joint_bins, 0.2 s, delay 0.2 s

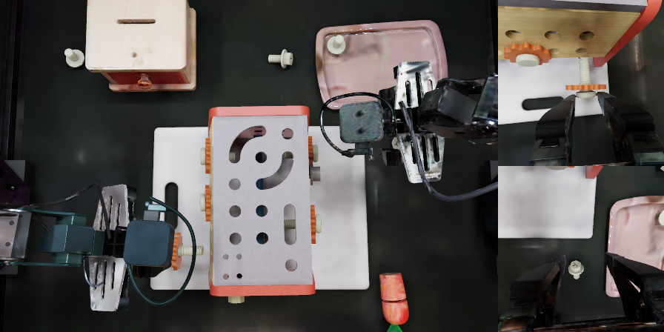R joints -23 -11 41 -1 48 -29, 125 -188 95, 9 18 -98, 99 9 11, 50. L joints -6 -14 50 -7 22 -2, -49 130 100, -13 -54 -83, -99 0 15, 24. Camera 1 4 698, 12 1 -99, 0 -100 -1

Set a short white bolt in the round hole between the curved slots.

126 130 130 128 131 126 203 128 128 128 128 128 128 0
